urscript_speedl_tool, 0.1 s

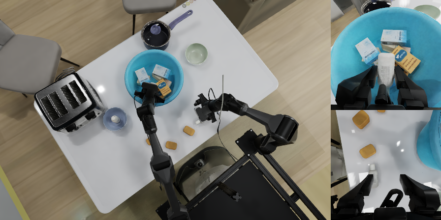R 178 1151 187, -34 94 -5, -47 -13 87, 63. L -79 1150 295, 6 77 64, 96 14 -26, 36. Camera 1258, 0 99 16, 100 0 0

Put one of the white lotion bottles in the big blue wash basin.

speedl(in_tool([-0.009, -0.032, 0.014, 0.07, -0.01, -0.11]), a=5) # right
rq_move(74) # right
speedl(in_tool([-0.007, 0.003, 0.007, -0.01, 0.01, -0.05]), a=5) # left
rq_move(168) # left
